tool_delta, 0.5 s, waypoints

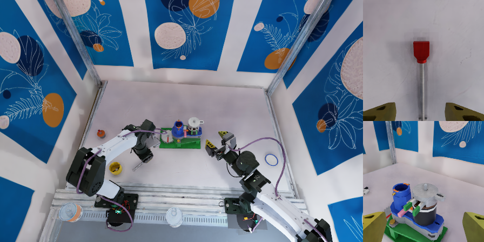R 167 750 397, -57 4 82, 82 0 57, 68. L -171 924 385, 1 100 2, 68 1 -73, 42. Camera 991, 2 84 55, 100 -3 0

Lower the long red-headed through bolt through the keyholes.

R500500500500500500499 L499502554499499499499
